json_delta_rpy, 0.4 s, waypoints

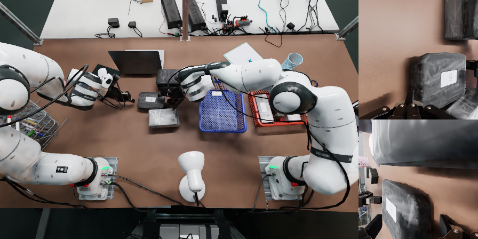R 437 159 41, 1 82 -57, -1 -57 -82, 89. L 420 350 49, -3 -64 -76, -1 -76 64, 0. Camera -11 34 933, 32 2 -95, 0 -100 -2

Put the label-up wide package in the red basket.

{"right": {"position": {"x": -1.1, "y": -2.2, "z": -3.1}, "rotation": {"roll": 0.0, "pitch": 0.2, "yaw": 0.1}}, "left": {"position": {"x": 6.2, "y": -48.7, "z": -15.8}, "rotation": {"roll": 0.3, "pitch": -0.7, "yaw": 0.6}}}
